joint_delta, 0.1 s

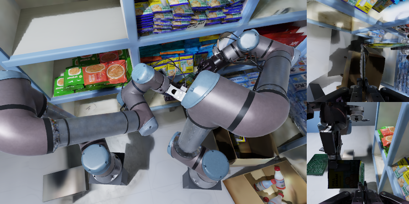R joints 60 -86 101 -62 -59 32, 418 -183 592, -25 73 -64, 96 29 -4, 3. L joints 29 -103 135 -160 -99 -263, 312 -123 572, 15 -62 -77, 28 -72 63, 7. Camera -155 -2 1346, 48 3 -87, 5 -100 0

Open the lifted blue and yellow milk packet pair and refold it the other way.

R490504483517494492497 L505495519486498680493
